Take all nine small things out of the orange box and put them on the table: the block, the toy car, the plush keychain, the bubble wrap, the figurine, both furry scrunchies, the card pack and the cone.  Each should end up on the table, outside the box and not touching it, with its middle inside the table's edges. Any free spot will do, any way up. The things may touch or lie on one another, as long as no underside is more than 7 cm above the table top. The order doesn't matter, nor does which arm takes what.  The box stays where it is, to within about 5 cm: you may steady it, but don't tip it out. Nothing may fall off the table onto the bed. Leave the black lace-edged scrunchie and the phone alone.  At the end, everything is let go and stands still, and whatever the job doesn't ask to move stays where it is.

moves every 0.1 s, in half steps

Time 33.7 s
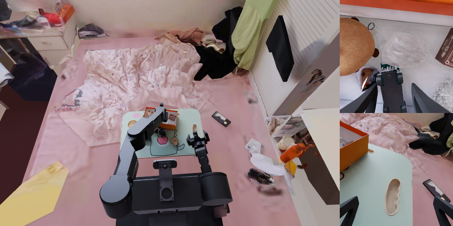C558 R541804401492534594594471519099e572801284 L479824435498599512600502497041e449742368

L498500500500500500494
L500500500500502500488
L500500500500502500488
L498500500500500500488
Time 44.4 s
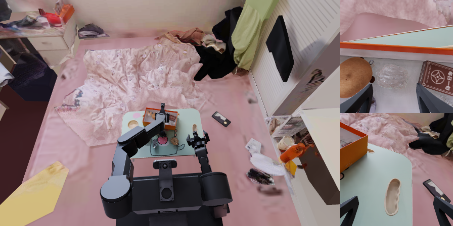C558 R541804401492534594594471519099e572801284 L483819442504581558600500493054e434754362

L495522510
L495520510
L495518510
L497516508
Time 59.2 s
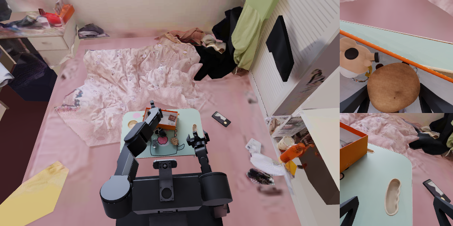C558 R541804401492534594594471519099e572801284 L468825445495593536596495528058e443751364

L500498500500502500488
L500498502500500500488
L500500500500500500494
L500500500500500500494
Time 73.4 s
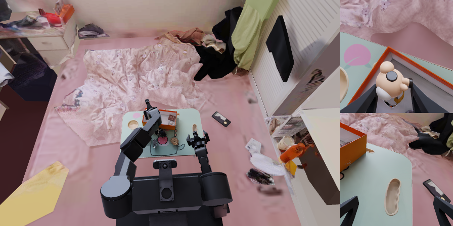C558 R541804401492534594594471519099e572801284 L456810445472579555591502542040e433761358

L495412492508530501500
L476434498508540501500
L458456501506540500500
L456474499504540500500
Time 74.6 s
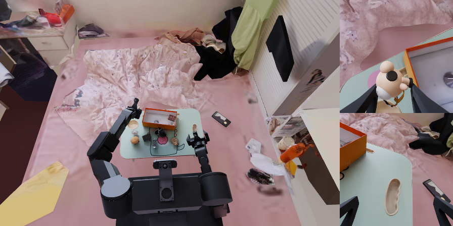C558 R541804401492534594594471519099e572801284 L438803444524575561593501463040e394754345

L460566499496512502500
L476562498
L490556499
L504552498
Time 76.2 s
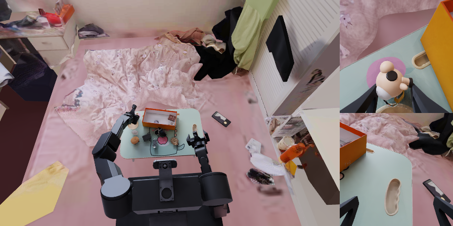C558 R541804401492534594594471519099e572801284 L431824445526576560591501459040e399756348

L514512495
L512508495
L506506496
hold
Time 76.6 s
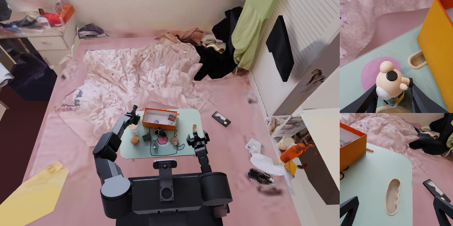C558 R541804401492534594594471519099e572801284 L432825444526576559591501458040e400757348

hold
L500502498500500500518
L500502498500500500518
L502502498500500500513
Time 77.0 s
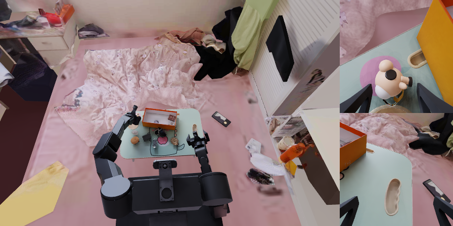C558 R541804401492534594594471519099e572801284 L432826444526577559591501458056e400757348

hold
hold
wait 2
L498484500
L496472498
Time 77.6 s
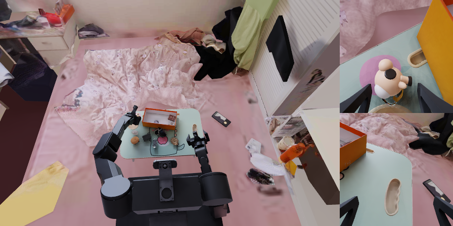C558 R541804401492534594594471519099e572801284 L433825444526577558591501458057e399757347

L498442494
L485422491
L487398489502498500500
L501388490500498500500
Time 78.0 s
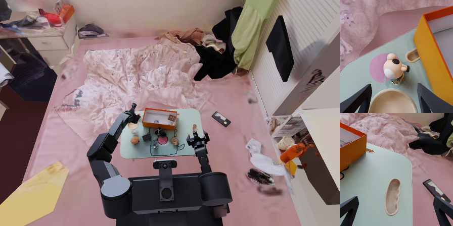C558 R541804401492534594594471519099e572801284 L431816441523580556592502460057e393755344

L541394491492496499500
L563406493482492503500
L582426500480492505500
L600446503480494503500e561496549
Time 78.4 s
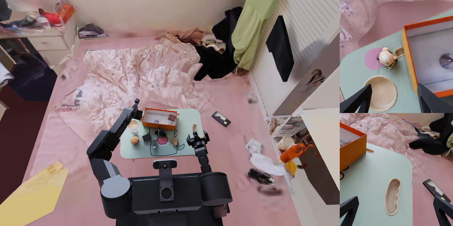C558 R541804401492534594594471519099e572801284 L440803436514589543595500468057e395752347

L574470501488498501500e548504532
L562482499486494501500
L549488494477486506500
L544484503486492503500
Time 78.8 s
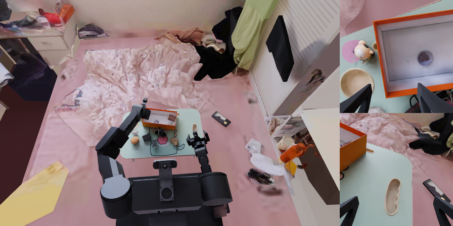C558 R541804401492534594594471519099e572801284 L453803433510595530596498474057e405753353

L566480505486496503500
L548488498479488509500
L536490505483490507500
L542492505488496503500e544464533
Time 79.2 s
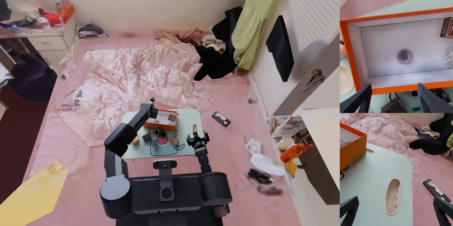C558 R541804401492534594594471519099e572801284 L464802431507598517598497478057e416750359

L528498504488492505500e538460529
L516500507489492509500
L524498506492494503500
L520498503494496502500
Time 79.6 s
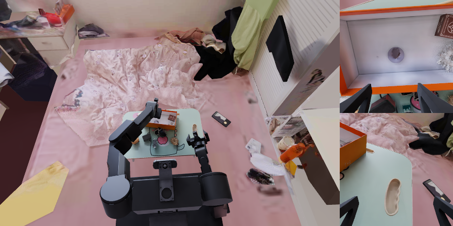C558 R541804401492534594594471519099e572801284 L469805431502599510598499482057e423747363

L506498506e515472515
L499498510498498502500e509470513
L487496515502498506500
L493500514
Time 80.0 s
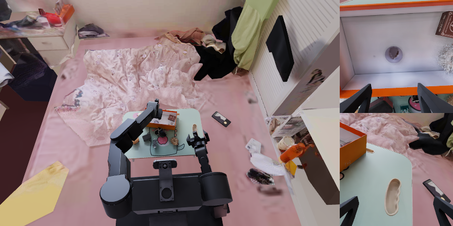C558 R541804401492534594594471519099e572801284 L469807431502600507599500483057e425744364

L501502508
L506500506e509480509
L502496506e507478509
L489488511502500506500
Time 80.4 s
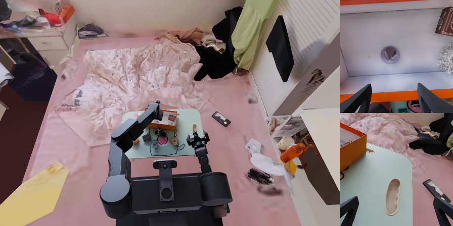C558 R541804401492534594594471519099e572801284 L471810430502600506599499483057e426743365

L493480516
L495482514
L499486510
L499488508
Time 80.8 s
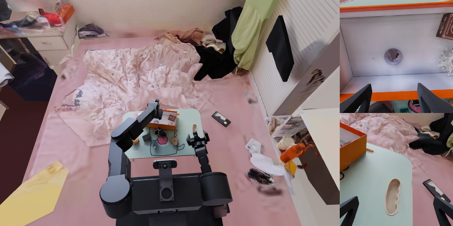C558 R541804401492534594594471519099e572801284 L470808431502600507599500484057e426742365

L500492504
hold
hold
hold
L500526502
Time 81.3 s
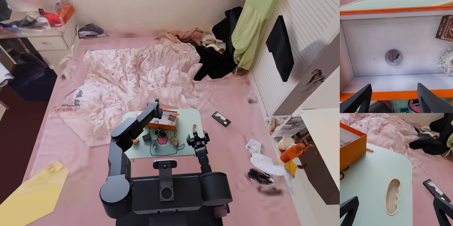C558 R541804401492534594594471519099e572801284 L470807432502600508599500484057e427742366

L498552506
L496570502500496500500
L492576495498494502500
L493562485494496500500
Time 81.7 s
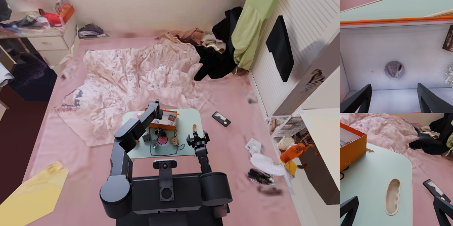C558 R541804401492534594594471519099e572801284 L470816435502599511599500484057e431744366

L495550490494498500500
L496542496
L497540492
L499540488
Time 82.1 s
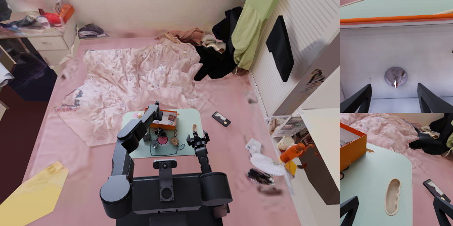C558 R541804401492534594594471519099e572801284 L469820435501599511599500484057e434746366

L499538488
L499536488
L501534488
L501534488
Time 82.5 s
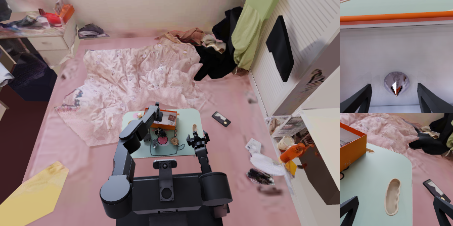C558 R541804401492534594594471519099e572801284 L469824436501599511599501484057e437746366

L501530488
L501528488
L501528488
L499526488
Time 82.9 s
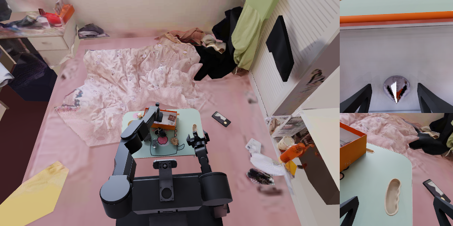C558 R541804401492534594594471519099e572801284 L469826436501599511599501484057e439747366

L499522486
L501520486
L501518486
L501518486
L503518486
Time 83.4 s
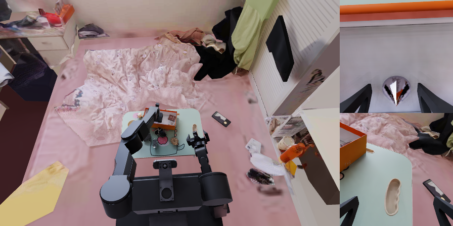C558 R541804401492534594594471519099e572801284 L469827435501600510599500484057e439747366

L501514490
L500506496
L500504498
L500504498
L498504498
L500504498
L500504498
L498504498
L500504498
L500504498
L500504498
L500504498500498500494
L500504498500498500494
